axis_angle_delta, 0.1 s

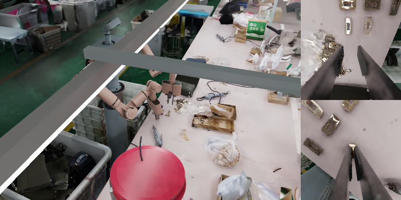R 368 4 20, 13 15 -98, 73 -68 -1, 5. L 423 168 65, -2 -1 -100, -100 -3 2, 29. Camera 872 -1534 1286, -28 78 -56, 94 34 0

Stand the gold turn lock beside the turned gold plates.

right position: 0.3 0.1 0.2; rotation: 0.92 -0.38 0.05 0.5; gripper: 0.0
left position: 0.0 0.0 0.0; gripper: 2.8
